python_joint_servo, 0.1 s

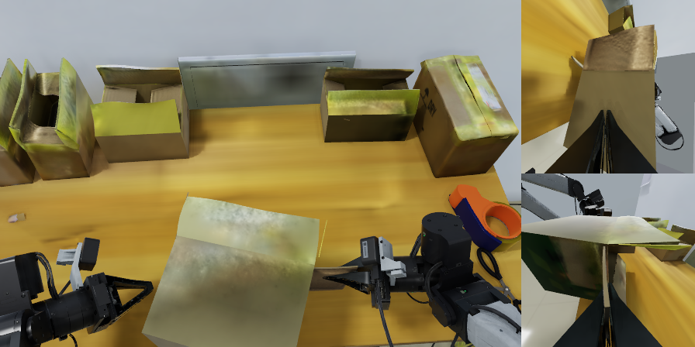R joints 14 57 19 7 -68 -32, 181 -107 174, 10 98 -19, 99 -9 5, 2. L joints 14 43 31 -53 62 -17, 175 200 177, 40 -81 -42, 1 -45 89, 5. Camera -48 22 880, 52 -3 -85, -5 -100 0
right.servo_j([0.241, 0.993, 0.327, 0.128, -1.182, -0.560])
right.gripper.move(0.002)
left.servo_j([0.243, 0.745, 0.540, -0.923, 1.087, -0.297])
left.gripper.move(0.005)

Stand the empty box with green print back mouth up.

right.gripper.move(0.000)
